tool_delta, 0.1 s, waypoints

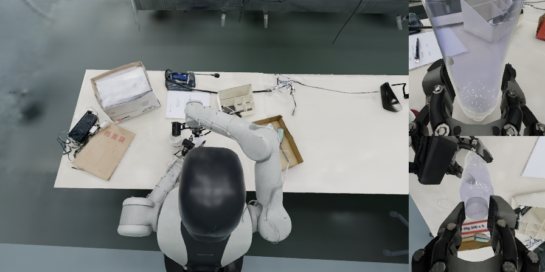R -37 1039 367, 0 100 1, -4 -1 100, 32. L -30 1186 375, 53 5 85, 85 0 -53, 62. Camera 1277, 0 95 31, 100 0 0

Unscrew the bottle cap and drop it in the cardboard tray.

R500500500500500499468 L500501500500500500461
